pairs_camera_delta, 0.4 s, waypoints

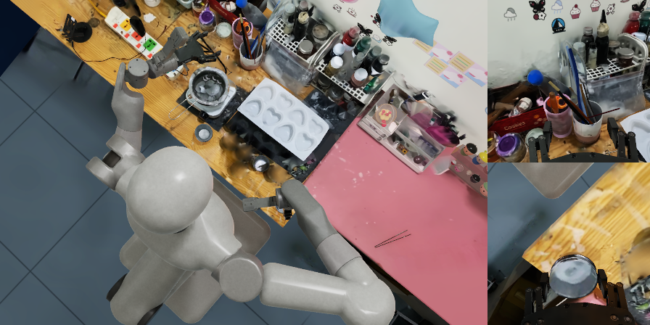R 138 143 1437, 1 19 98, -16 -97 19, 62. L -106 -375 1346, 80 -46 38, 54 83 -14, 70. Camera 1487, 0 -19 -98

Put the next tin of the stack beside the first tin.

R: position x=+1 y=-1 z=-7 rotation rx=+0.1 ry=+0.0 rz=+0.0 grip=-11
